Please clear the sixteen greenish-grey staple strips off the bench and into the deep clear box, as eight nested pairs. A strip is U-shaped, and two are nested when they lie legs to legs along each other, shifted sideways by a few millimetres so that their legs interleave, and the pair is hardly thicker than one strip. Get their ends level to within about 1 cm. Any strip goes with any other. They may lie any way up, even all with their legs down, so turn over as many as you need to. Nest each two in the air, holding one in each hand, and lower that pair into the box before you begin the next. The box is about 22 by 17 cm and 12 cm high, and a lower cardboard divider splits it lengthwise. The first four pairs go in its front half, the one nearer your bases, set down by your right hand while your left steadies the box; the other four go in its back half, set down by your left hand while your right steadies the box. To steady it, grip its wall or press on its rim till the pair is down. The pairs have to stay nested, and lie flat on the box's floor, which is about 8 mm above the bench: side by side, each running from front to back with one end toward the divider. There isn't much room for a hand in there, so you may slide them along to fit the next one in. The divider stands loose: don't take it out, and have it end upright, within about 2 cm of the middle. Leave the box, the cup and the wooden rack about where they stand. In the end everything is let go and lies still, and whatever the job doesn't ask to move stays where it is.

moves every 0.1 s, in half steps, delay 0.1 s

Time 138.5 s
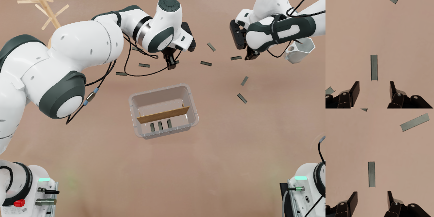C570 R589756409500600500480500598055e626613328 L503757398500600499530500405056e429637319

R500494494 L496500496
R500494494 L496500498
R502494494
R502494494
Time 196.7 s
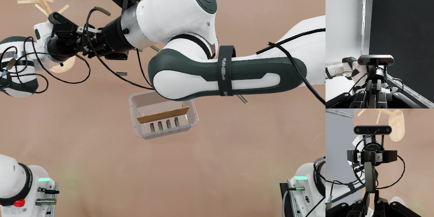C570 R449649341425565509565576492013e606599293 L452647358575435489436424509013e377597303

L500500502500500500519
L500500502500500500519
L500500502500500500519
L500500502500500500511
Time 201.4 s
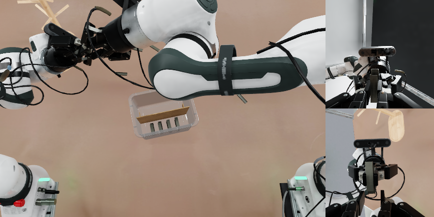C570 R450649342425566509565576492031e607599293 L451647350577437492437423505016e377594296

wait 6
R500506472502500500500 L516516516500502512490
R503510444504500498500 L532532530500502524490
R521528432510502494500 L546548529499502538490
R537540431518504490500 L554554519501504546490
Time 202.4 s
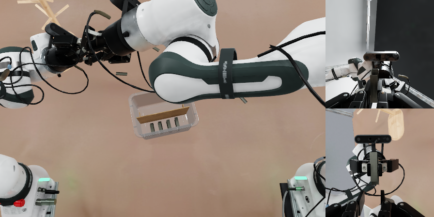C570 R450650338426566508566575493032e607598292 L453651352581441494441419506016e377594296

R557552451522506488468 L558554501503506552490
R570560469524508486468 L558550485503508556490
R578560483524508486470 L556548475505508558490
R578560487522506486485 L552546469505508560490
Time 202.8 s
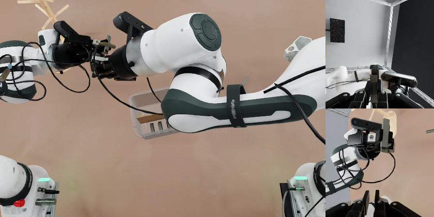C570 R456658330431570515571570500007e611595286 L461661357592460496461408509016e377593292

R576560485522504486500 L548550465505508560490
R574558483522504486500 L545552463505508560490
R572558481522504486500 L543556463505506560490
R572556479520504488500 L540558465505506560490
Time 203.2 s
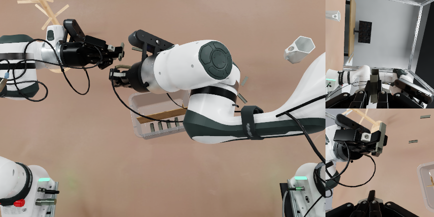C570 R468669328438575525578562507000e615593282 L470670356599486495487402512016e378590282

R570554479520502488500 L540560467505506560490
R570554477520500488500 L538558469505506560490
R570554477520500486500 L538556475505504560490
R570554479518500484500 L538554481505504560490
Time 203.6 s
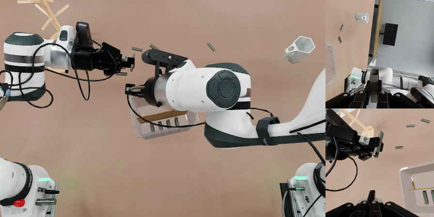C570 R478679326445577534583554512000e619592279 L477680352599514494514402514016e379590274

R570554481518502484500 L540552485507504560490
R570552481518502484500 L540550489507502560490
R568552479520502484500 L540550493507502558490
R568552477520500484500 L542548495507502558490
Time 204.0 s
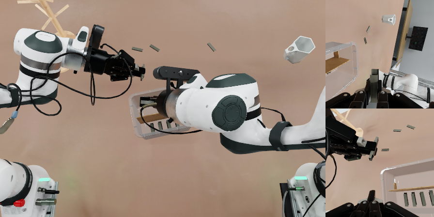C570 R489689324454579541589544516000e622591276 L484691349591541494542411516016e381589270

R566550477518500484500 L542548499507502556490
R566550479518500482500 L546552503507500556490
R566550479518500482500 L550558507507500554490
R564550479518500484500 L554560511507500554490
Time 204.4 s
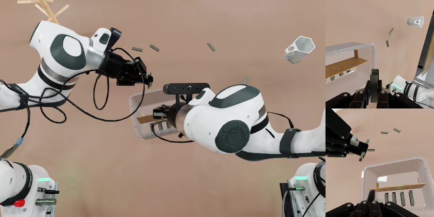C570 R500699322463579548593531519000e624591274 L489699346575566495565426518016e384590270

R562550477518498484500 L558560513507500552490
R562550479518498484500 L562558517507498550490
R560550479516498482500 L562558519507498548490
R558552481516498482500 L562558517507498548490
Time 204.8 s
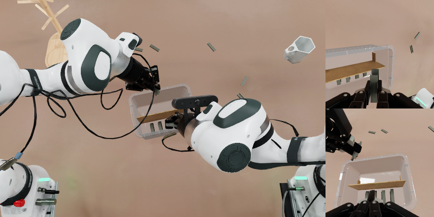C570 R511708320473579555596518520000e624590272 L494709344553585496584449520016e389591277

R550552485514498484500 L558556519507498544490
R538550487512496486500 L554550519507500538490
R526546488510496490500 L546544519506500532490
R508544492506496494500 L534536520504502524490
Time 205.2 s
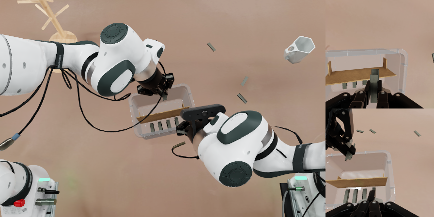C570 R521716319482576562598506521000e624590271 L500719343531595499593470523016e395595289

R492542496 L524530524506504518490
R482542496498496498500 L516522524506504514490
R478540496 L512516522508506512490
R476538496496498498500 L512510522508506512490
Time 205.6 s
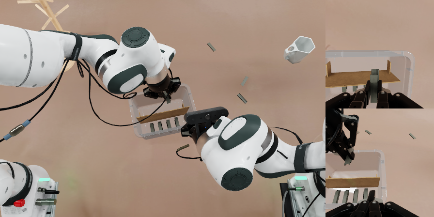C570 R525719320485574565598502521000e622591272 L502725343522597498594479525016e400598295

R472534496 L512508520508506510490
R468532494 L512506520508506510490
R466532494496496502500 L512508522508506510490
R466528494 L512504522508506508490
